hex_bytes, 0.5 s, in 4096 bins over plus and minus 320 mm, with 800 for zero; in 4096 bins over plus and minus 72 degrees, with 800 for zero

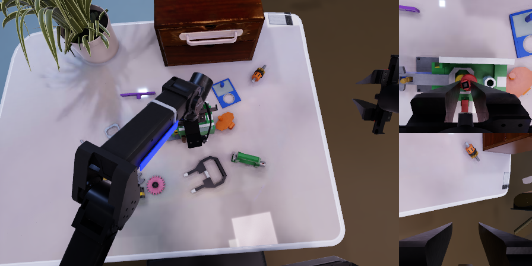R 390 496 263, -10 81 58, 0 -59 81, 39. L -48 667 270, -5 96 26, 98 0 19, 17. Camera 759, -2 95 30, 100 2 0

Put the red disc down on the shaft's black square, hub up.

8008008008008008009517DC7F884E8067EF80CFDB
